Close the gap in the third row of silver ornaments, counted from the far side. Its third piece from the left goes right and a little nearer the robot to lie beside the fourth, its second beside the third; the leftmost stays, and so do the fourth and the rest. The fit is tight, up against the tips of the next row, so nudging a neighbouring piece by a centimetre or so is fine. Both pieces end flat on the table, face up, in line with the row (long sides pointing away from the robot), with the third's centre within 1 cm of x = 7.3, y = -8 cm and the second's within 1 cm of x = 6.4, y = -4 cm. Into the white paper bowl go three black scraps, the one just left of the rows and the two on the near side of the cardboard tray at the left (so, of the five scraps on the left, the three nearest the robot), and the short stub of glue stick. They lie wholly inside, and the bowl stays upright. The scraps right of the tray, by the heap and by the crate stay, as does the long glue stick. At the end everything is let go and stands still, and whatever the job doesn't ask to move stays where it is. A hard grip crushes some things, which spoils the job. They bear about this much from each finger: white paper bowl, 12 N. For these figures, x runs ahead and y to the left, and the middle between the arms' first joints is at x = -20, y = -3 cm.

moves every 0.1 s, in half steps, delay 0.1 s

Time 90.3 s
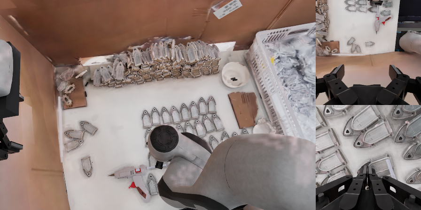C571 R506719281500600500477500403001e564566245 L438599280499600496520496402085e461560168

R502508498
R502508498
R502508498
R502508498
R502508498
R507508495
R510508492
R515508485
R522508480
R530508471500498500499
R537508464
R545508456
R553508447
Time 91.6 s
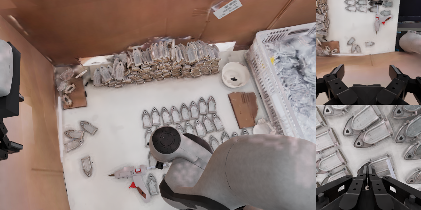C571 R507719281498600501477501403001e565566245 L438599280499600496520496402085e461560168

R560508442497496495499
R564508439495496493499
R564508443495498493499
R561508444495498493499
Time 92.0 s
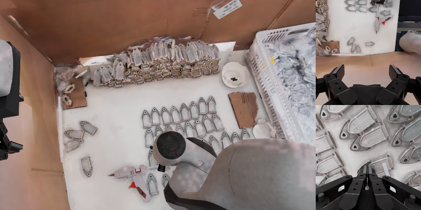C571 R508719278497600502478502402001e566565244 L438599280499600496520496402085e461560168

R561508448495498493499
R558508450495498493499
R558508450495498493499
R556508452495498493499
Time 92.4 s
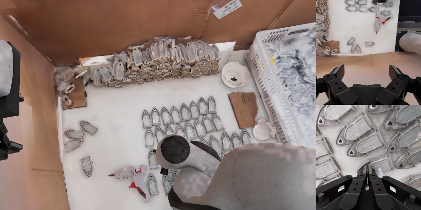C571 R510719276497600502479502402001e567564242 L438599280499600496520496402085e461560168

R553508455495498493499
R551508459495498493499
R548508460495498493499
R546508462495500493499
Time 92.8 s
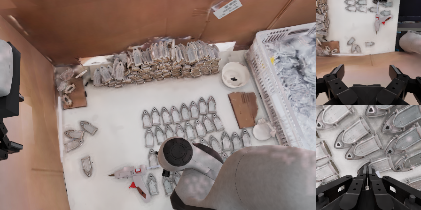C571 R512719275497600502479502402001e567564242 L438599280499600496520496402085e461560168

R546508464495500493499
R546508464495500493499
R546508464495500493499
R546508464495500493499
R522492482493500493499
R500478500493500493499
R498456502493500493499
R497434504495498493499
R497398507498498498540
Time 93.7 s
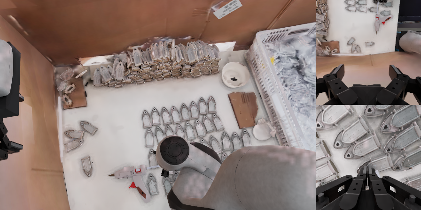C571 R511718274499600501478500402001e568563241 L438599280499600496520496402085e461560168

R502366509500496498540
R506350509500496500540
R509346506500496500540
R513366498500496502540
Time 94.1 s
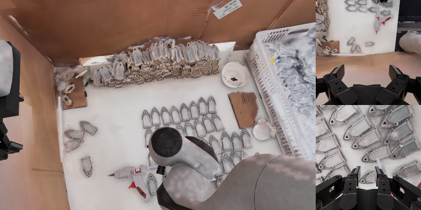C571 R508705277501600500478500402034e574560234 L438599280499600496520496402085e461560168

R514388492500496502540
R515416487498496502533
R514436482496496501521
R514454480496496501509
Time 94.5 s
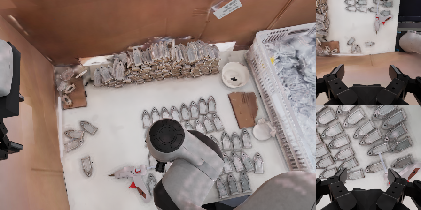C571 R508691279501600502478502402080e582557225 L438599280499600496520496402085e461560168

R512466480493496503500
R512474480493496503500
R514476478493496503500
R514476480496496501500
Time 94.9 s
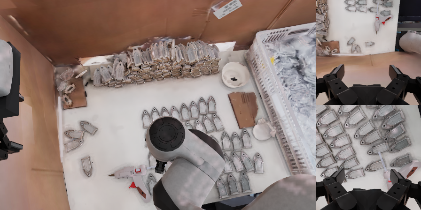C571 R507690279501600502478502402085e584557223 L438599280499600496520496402085e461560168

R514476480496496501500
R511476484
R508478489
R509484494
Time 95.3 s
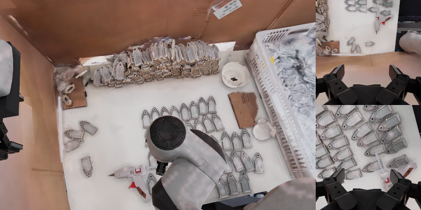C571 R508688277501600499479500402085e585557222 L438599280499600496520496402085e461560168

R509492498
R508500501
R504504503
R499506504
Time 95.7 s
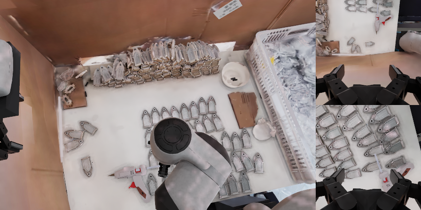C571 R510686277500600500480500402085e588557218 L438599280499600496520496402085e461560168

R495504503
R493504503
R491504502
R491504502
R493504503
R493504503
R493504503
R493504503
R493504503
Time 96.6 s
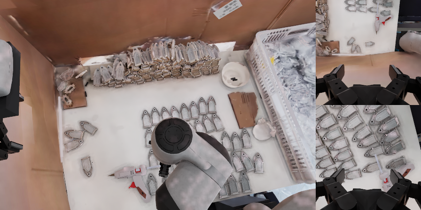C571 R510686277500600500480500402085e588557218 L438599280499600496520496402085e461560168

R496504501
R496504501
R496502501
hold
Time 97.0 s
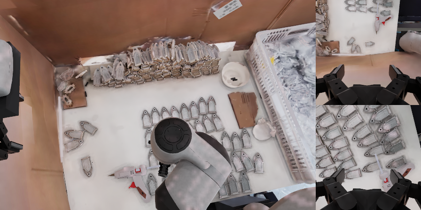C571 R509687277500600500480500402085e587557219 L438599280499600496520496402085e461560168

hold
hold
hold
hold
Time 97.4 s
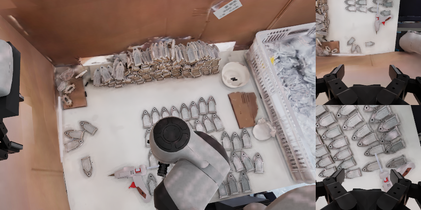C571 R509687277500600500480500402085e587557219 L438599280499600496520496402085e461560168

hold
hold
hold
hold
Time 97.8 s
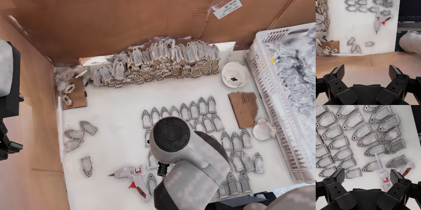C571 R509687277500600500480500402085e587557219 L438599280499600496520496402085e461560168

hold
hold
hold
hold
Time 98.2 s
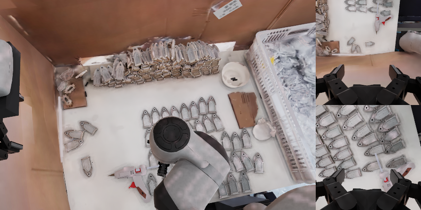C571 R509687277500600500480500402085e587557219 L438599280499600496520496402085e461560168

hold
hold
hold
hold
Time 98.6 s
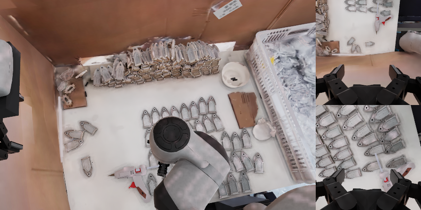C571 R509687277500600500480500402085e587557219 L438599280499600496520496402085e461560168

done
